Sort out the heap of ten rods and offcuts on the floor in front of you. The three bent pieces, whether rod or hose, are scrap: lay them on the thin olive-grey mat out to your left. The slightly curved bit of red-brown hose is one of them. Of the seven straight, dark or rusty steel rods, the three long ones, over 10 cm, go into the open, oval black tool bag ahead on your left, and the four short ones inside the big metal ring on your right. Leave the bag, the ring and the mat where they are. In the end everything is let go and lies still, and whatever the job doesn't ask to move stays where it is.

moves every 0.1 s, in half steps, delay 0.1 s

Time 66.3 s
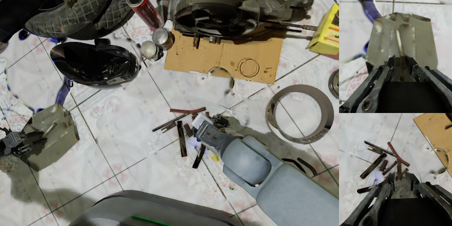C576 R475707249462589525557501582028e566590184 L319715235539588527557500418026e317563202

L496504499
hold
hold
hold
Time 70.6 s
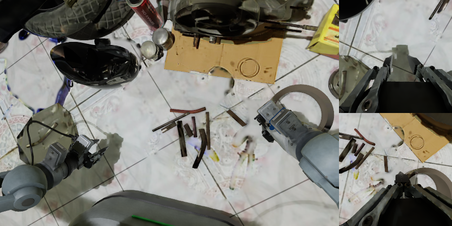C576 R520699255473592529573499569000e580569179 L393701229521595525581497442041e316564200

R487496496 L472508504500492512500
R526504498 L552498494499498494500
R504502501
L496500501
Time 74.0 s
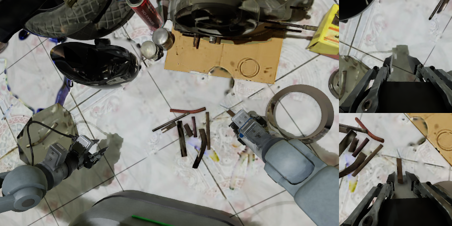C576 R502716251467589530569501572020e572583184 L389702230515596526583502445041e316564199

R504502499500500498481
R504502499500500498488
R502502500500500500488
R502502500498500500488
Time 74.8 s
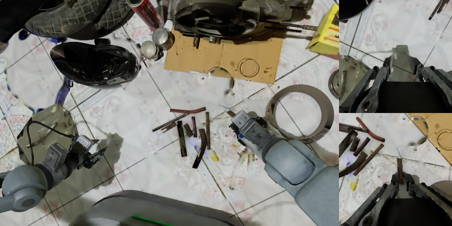C576 R502714250468590529569501573014e573581183 L389702230515596526583502445041e316564199

R499446506
R497448507
R497468507
R499486504
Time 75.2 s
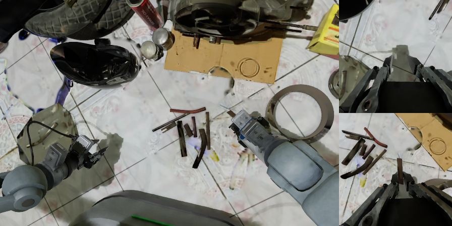C576 R502705251467590530569501573014e576577182 L389702230515596526583502445041e316564200

hold
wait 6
R510494502 L514500500498498500500
R521488503500502500490 L528500498
R543478506500506500490 L564498499498494500500
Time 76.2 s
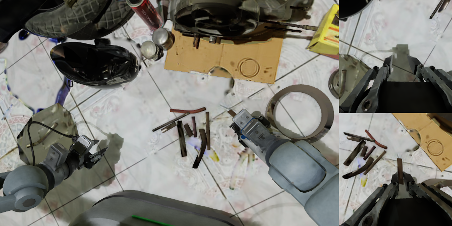C576 R504704251468590530569501572014e577574180 L391702229514596525584502446041e318567200

R558468508502508500490 L585498498496488503500
R584468510502510500490 L620496494494486499500
R598472510500512500490 L631498495492484501500
R615486511500514500490 L641496495492482501500e583618500
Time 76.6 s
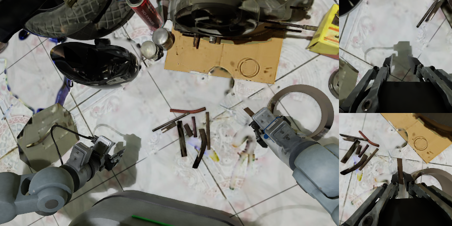C576 R519698252470590532574501567014e581567176 L410703227509597521589502455041e328583202

R619498513500514500490 L641496497494482501500e596616494
R613510510500512498490 L638500490492482501500
R605514511500512498490e503498479 L636502490492482501500
R572536508500508500490e493522491 L635502494492482501505
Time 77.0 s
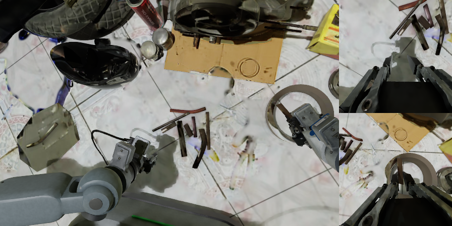C576 R540698255472590535580501560014e583564173 L439702225505599516594501467041e349604203

R549558503500506498490 L631502497492482501505
R519568495 L617504499494482501500
R507566495 L603506501494484501500e612542490
R505556493 L571520504494490503500e582526492
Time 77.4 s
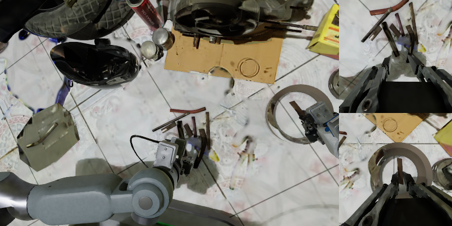C576 R546709256474590536581500558014e581570173 L464702223503599512598500478045e371616202

R503544493 L549534503496492501500
R503530495 L517536504
R501522496 L505528507
R499512496 L499514506
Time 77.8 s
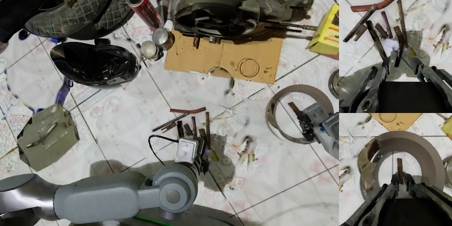C576 R547716255474590536582500558014e578574175 L470708223502600510598500482045e380619202

R499506496 L501504504e502498512
R497504494 Le502496512
R497504494 L501500506
R497504494 L499500504
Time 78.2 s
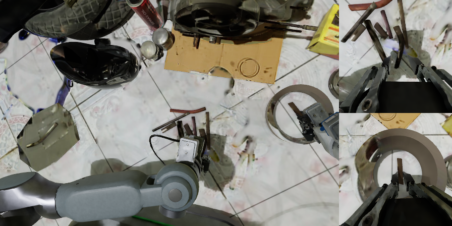C576 R547716255474590536582500558014e578575176 L470708223502599510598500482045e381619203

R497504496
R497504496
R498502498
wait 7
R500500498500500500514 L501514504
R500500498500500500510 L501528506502498500500
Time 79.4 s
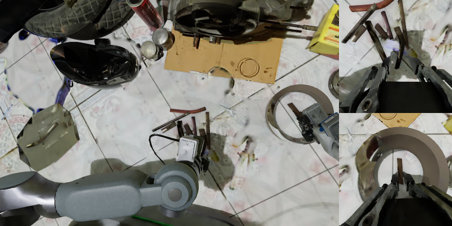C576 R547716255474590535581501558014e578575176 L470709224503599510598499482045e381619203

R500500500500500500507 L497534507
L498530502
R500482500 L498524500
R500466500 L498520500
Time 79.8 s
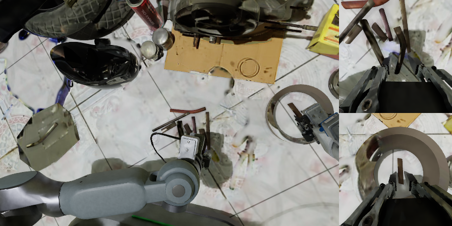C576 R546716254474590535581501558023e579573175 L470715225502599511598500483045e382619203

R500434502 L500510500500500502460e504496516
R499410504 L500504500500500502460e503496518
R495418507 L503500504500500500466
R491438507 L500500500500500500471
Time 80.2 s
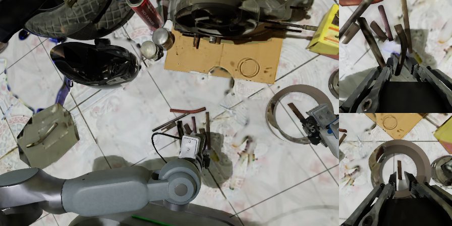C576 R548702254475590535581500558023e582566171 L470716225502599511599500483031e382618205

R492468503 L500492500500500500471
R499486504 L500482500500500500471
L502464502
L505450503e490492518
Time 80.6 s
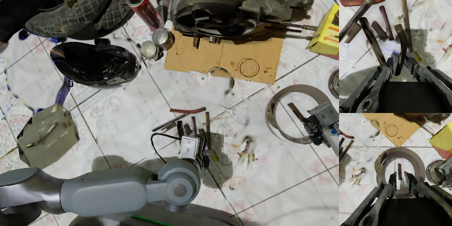C576 R546698254474590535581501559023e584562170 L469712224501599510599501483031e381618206

L507446503e491492520
L505450503
L504470499
L504488501
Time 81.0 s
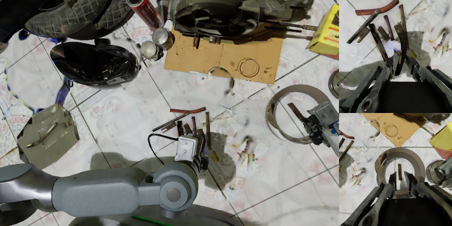C576 R546698255474590535581501558023e584562170 L470704224502599511598500483031e380617208

L503498504
hold
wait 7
R494500499 L486496502500502500490
R490500499 L472492502500504500490
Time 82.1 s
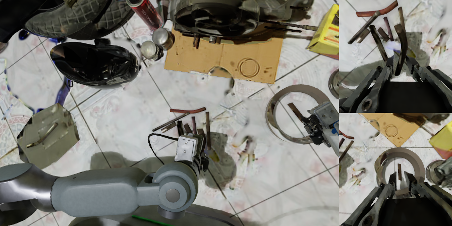C576 R547698255474590535581500558023e584562170 L470704225502599511598500482031e377616208

R479502497498504500500 L443484509500508500490
R471502496498506498500 L427476509500510500490
R452502493498506500500 L399476515502514500490
R444504492496506501500 L387478513500518498490
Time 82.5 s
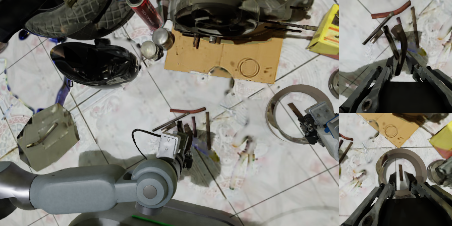C576 R543698255477591536584500555023e583563170 L455701227502599511597500475031e364610209

R436504491496508499500 L371486515500518500490
R428502492496510499500 L371492515500518498490
R417502488494510499500 L369496513500518500490
R415504488494510499500 L365498514502518502490
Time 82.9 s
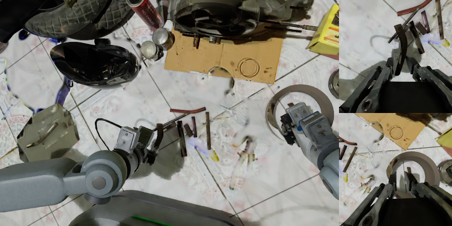C576 R529699253483593533588500547023e581569172 L424700231504599510592500461031e339593208

R414504491494510499500 L369496513502520500490
R413504489494512499500 L364498512500520500490
R414502491494512499500 L363498514500518502490
R413502489494512501500 L362500512498518502490e444398488
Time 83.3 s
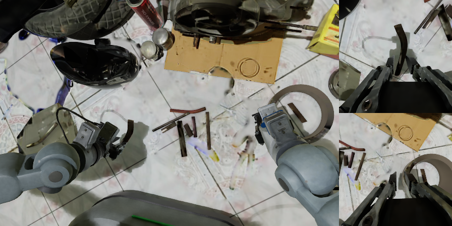C576 R515699251487594531592500539023e577576175 L401699234506599510587500450031e324575206

R416502490494512501500 L362502512498518502490e453402485
R416504490494512499500 L357502517500518502490
R416504490494512499500e461544540 L356502513500516502490
R416502490492512499500e462538546 L355502515501516504490
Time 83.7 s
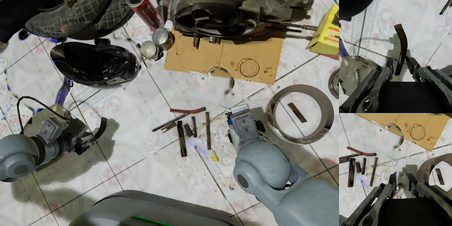C576 R498700249492596527596500528023e569588180 L372699237508599509578499437031e315556201

R420502492494510499500 L357502515501516504490
R418502494494512501500 L355502515500516502490
R424506489494512499500 L351502516498516502490
R428506492494512499500e452532544 L349502516499516504490
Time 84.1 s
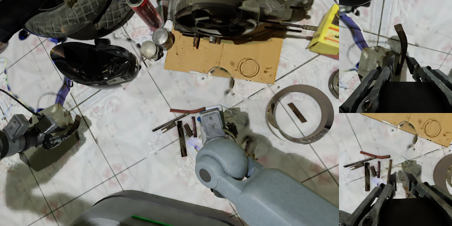C576 R484700248495597523598500522023e561594186 L348699240510599507570498429031e312547198

R432506492494512501500e457522549 L353506518501516504490
R443504496496510499500 L354512513501516504490
R449510495496508499500 L366522512501514504490
R453516495496508499500 L376528512501512504490
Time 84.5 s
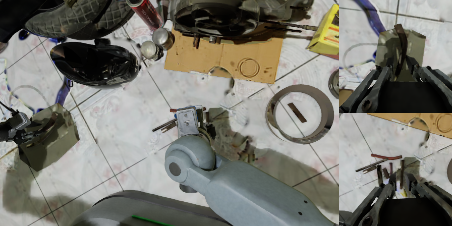C576 R472701246496598520599501514023e552600193 L322701244510599507561500421031e312547198

R469522498496506499500e470512527 L414546505498510502490
R478526499e478504528 L437558499499506504490
R491524505500502500500 L469556493e513554504
R492520503 L482546488e510546499
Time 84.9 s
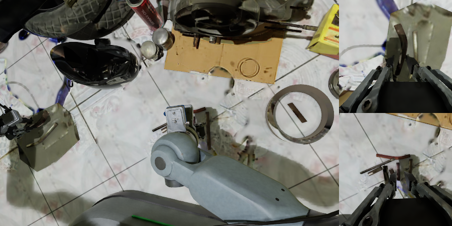C576 R467705246497598518599501511023e547602197 L312711246509599507556500417031e314554201

R498516502 L487530492
R498514498 L491520495
R498510498e498496514 L493508495
R496504499e498494514 L495504493
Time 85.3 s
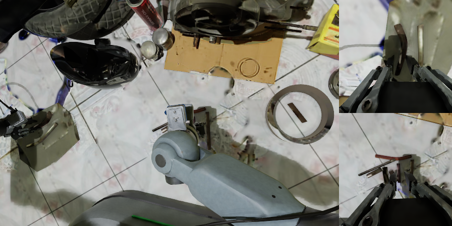C576 R467707246497598518599501510023e546603197 L311715245509599507557500418031e315559201

L495504493
L495502493
R495502497 L495502493
R496502499 L495502493
L495502493
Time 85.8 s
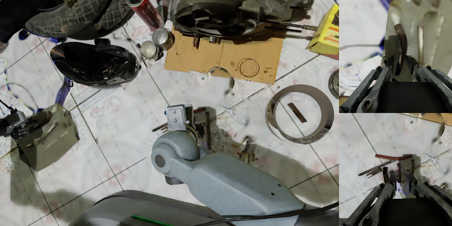C576 R467707247497598518599501510023e546602199 L311715245509599507557500418031e315559201

L495504493
L495502495
L495502495
L495502495
L495502495
L495502495
R502518500 L495502495500500500514
R502534500 L495502495500500500512
R506540499 L495502495498500500510
R504536501
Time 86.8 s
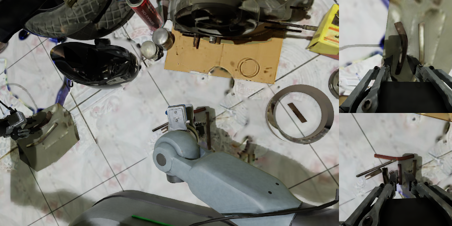C576 R466712247497598518599501511023e545603199 L310716245509599507557500418041e315559201

R503528504 L502486498
R503522504 L502472500
R502512502500498498478 L500446502
R504506499500498498478e500494512 L505430503
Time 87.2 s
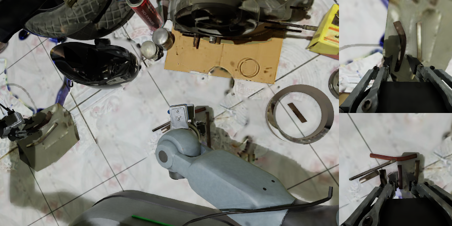C576 R467717247497598518599501511014e543604199 L309711244509599506557500418041e314555199

R502500500500500500487e502492512 L507436505
R502500502500500500490 L513452504
R502492500500500500490 L512476502
R502482500500500500490 L507490503
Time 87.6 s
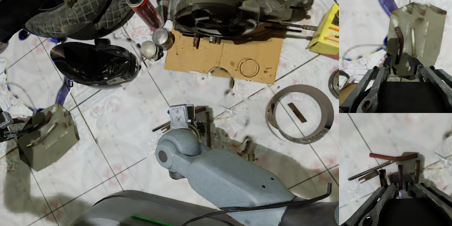C576 R467716247497598518599501511011e543603201 L309701244509599506557500418041e312547197

R502464502 L504498501
R501450504 L504498501
R499446504 L504498501
R496448503 L504498501
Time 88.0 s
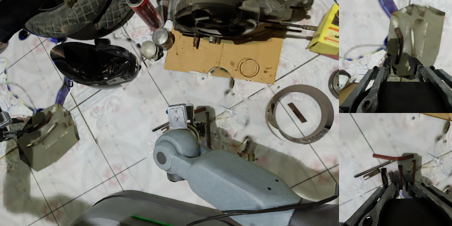C576 R467709247497598518599501511011e546601201 L309701244509599506557500418041e312546197

R498468502
R499488504
hold
hold
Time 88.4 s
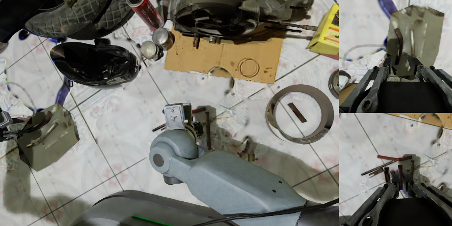C576 R466705247497598518599501511011e547600201 L310701244509599506557500418041e312546197

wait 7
R510496501500498500490 L512500500500496500500
R516494502 L526500498500494500500
R531490504500494500490 L558500495500490500500
R537486503500490500490 L580502492500484500500
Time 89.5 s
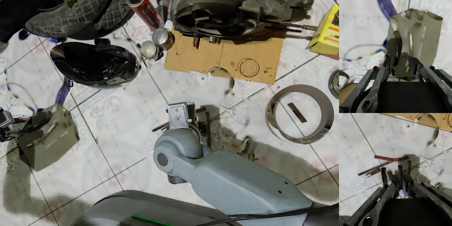C576 R470704248497598518599501513011e551597200 L314700245508599507561501421041e312546197

R557482506502488500490 L614502489500480498500
R565480504500486502490e559442501 L631502483500478498500
R584480506500482500490e567430500 L645502483499476496500
R592482509502480500490 L649502480497476496500
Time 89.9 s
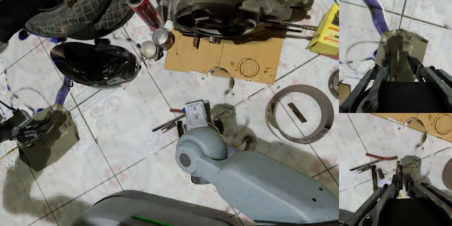C576 R487700250495598518597501525011e562587198 L340701243506599509576501435041e312548197

R596488506500482500490 L647502482498476498500
R596494504498482500490 L647500482500476498500
R596496508500480500490e546430493 L645500483499476496500
R602498507500482498490e542428496 L643500481499476496500
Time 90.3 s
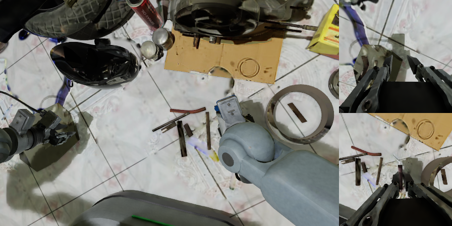C576 R503699251492598517593502536011e572575196 L364701241505599510586501449041e315557199

R606498508500482498490 L641500483500474498500e529586502
R604500509500482498490 L643500481500474498500e537596503
R600500507500482498490 L643500483499474496496
R594500506500484498490 L639500485500474498500
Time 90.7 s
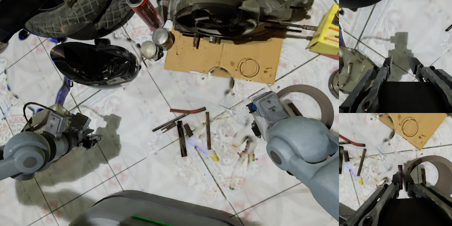C576 R523698253490598516587501549011e578564193 L391701238503599511594501467040e322574201

R586504505500486500490e514458498 L637500486500474498500
R580508504500486500490e509464505 L639502483498474498500
R563526503500490498490 L635502484498474498500
R547544503500494498490 L633502486500472498500
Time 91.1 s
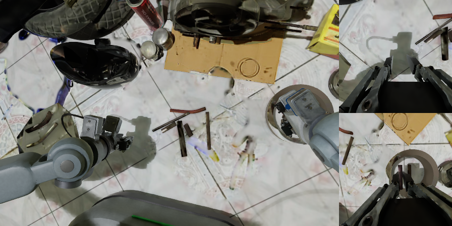C576 R538700254489598515582501557011e580559193 L419701236501599511599500486038e337594203

R520554497 L627504485500472500500
R507554495 L627504483498474500500
R501550494 L613506485498476500500e609568486
R499546496 L600508489498478500500e601554485
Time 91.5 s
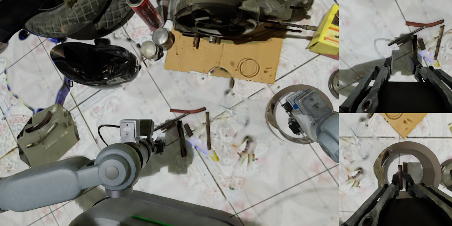C576 R541710255489598515581500558011e578562196 L445700234500599511600500505038e357610203

R501536496 L568524492498484500500
R499528496 L544536496500490500500
R499520496 L512538498
R497516494 L503530493
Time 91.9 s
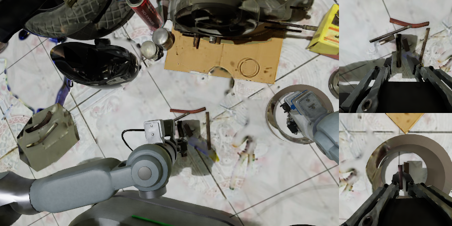C576 R541715255489598515581500558011e576566198 L456705234500599511599499513038e370616202

R497510494e494500513 L497518496
R495506495e496498511 L499508494e501498508
L501502494e501498508
hold
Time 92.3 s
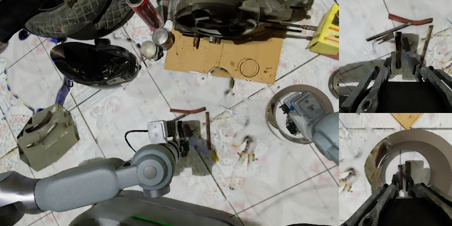C576 R541716254489598515581501558011e575566199 L456707233499599511599500513038e371616202

hold
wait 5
R500500500500500500514 L498518500498498500500
R500500500500500500510 L496534503498496500500
R500500500500500500507 L496538503
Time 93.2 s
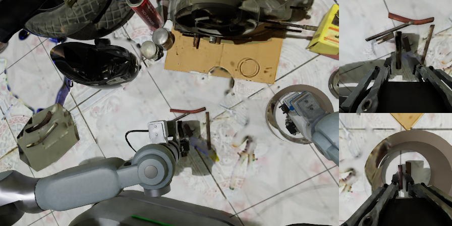C576 R541716254488598515581501558019e575566199 L455710234499600510599500514038e371616203

L496536503
R500482500 L498528500
R500464500 L498522498
R500434500 L501512496500500500463
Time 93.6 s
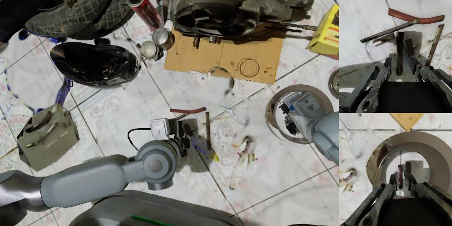C576 R541713254489598515581501558020e576563198 L455716235499599510599500515038e372616203

R496414501 L501506496500500500463
R492422503 L501504496498500500474e498496514
R490440503 L501502496498500500482e499494518
R492470501 L500494498500500500482
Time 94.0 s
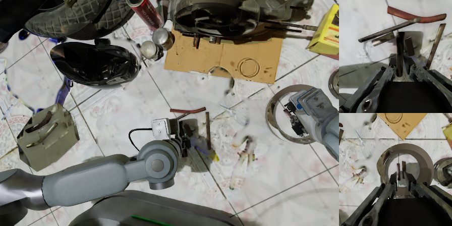C576 R541699254489598515581501558020e580556194 L455716234499600509599500515020e372616204

R496488501e501484510 L498486498500500500482
Re498486516 L500466498
L504450499
L507446505
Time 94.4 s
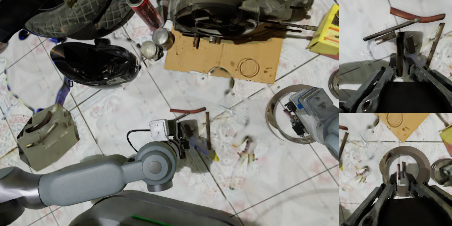C576 R541698254489598515581500558020e581553195 L454711233497600509599501515020e371615205

L507448505
L505470503
Re497494509 L507488503e498494512
Re497494509 L502498502e500496512
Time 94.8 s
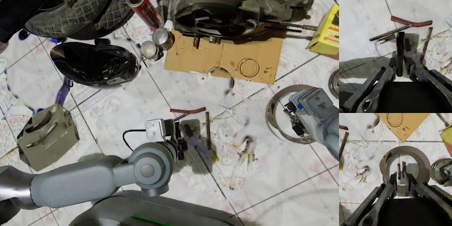C576 R541698254488598515581501558020e581553195 L455705234498600509599500516020e369615206

L503498504
hold
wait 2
R494500499 L493494509500506500490
R486502498 L484490516500512500490
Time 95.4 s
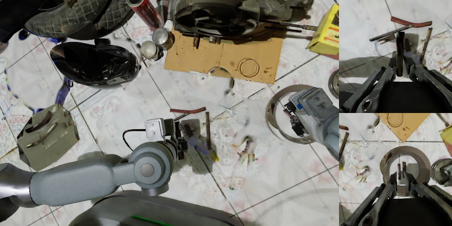C576 R540698254489598515581501558020e581553196 L455704234498600509599500514020e368613208

R471502492500502502500 L465482538502522500490
R462502489 L453474551502532500490
R445504486502502502500 L434466572502542500490e430440557
R433504484502504502500 L427458582502550500490e423424564
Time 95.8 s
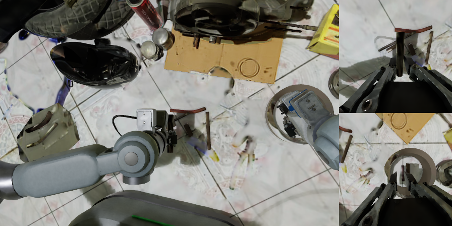C576 R534698253489598517583500556020e580554197 L445700243501600509600500491020e359606214

R416504478503504504500e487516520 L415454594502554500490
R410504479503504504500e483520525 L416454591502554500490
R405504476503502504505 L413454594502554502490
R405504476503504504505 L413454592502554500490e450326613
